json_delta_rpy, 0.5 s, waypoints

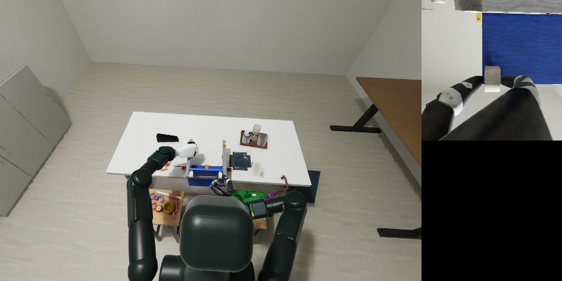R 453 -23 228, 99 11 3, -10 99 -2, 17, tips 7 76 187, 23 116 185, 7 87 132, -14 98 127, -34 112 121. L 662 178 134, 66 -1 -75, 5 -100 6, 19, tips 11 103 181, 1 132 194, 15 94 146, 37 102 140, 57 114 132. Camera -41 1 1134, 62 4 -78, 10 -99 2

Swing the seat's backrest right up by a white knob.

{"right": {"position": {"x": -1.3, "y": -2.0, "z": -4.1}, "rotation": {"roll": 0.2, "pitch": 1.2, "yaw": -0.1}, "grip": 0.00, "thumb": {"thumb_x": -0.1, "thumb_y": 0.1, "thumb_z": 0.0}, "index": {"index_x": 0.1, "index_y": 0.5, "index_z": 0.2}}, "left": {"position": {"x": -1.3, "y": 0.2, "z": -3.5}, "rotation": {"roll": 0.9, "pitch": 1.0, "yaw": 0.0}, "grip": 0.00, "thumb": {"thumb_x": -0.1, "thumb_y": 0.1, "thumb_z": 0.0}, "index": {"index_x": 0.0, "index_y": -0.3, "index_z": -0.1}}}
